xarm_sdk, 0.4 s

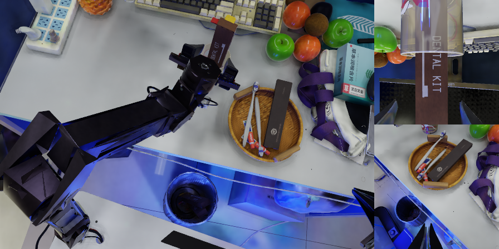R 249 -224 201, 48 61 -63, 78 -63 -1, 0. L 474 129 145, 90 -12 -41, 13 99 0, 64. Camera 80 120 755, 32 2 -95, 32 -94 8
right.set_servo_cartesian([249.5, -224.2, 201.2, -178.8, -50.6, 50.4])
right.set_gripper_position(0)
left.set_servo_cartesian([474.1, 129.3, 145.2, -179.4, 65.7, 172.9])
left.set_gripper_position(620)

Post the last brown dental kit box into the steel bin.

right.set_servo_cartesian([249.5, -224.3, 201.0, -178.8, -50.6, 50.4])
left.set_servo_cartesian([513.6, 124.6, 121.9, -178.0, 66.2, 172.4])
left.set_gripper_position(616)
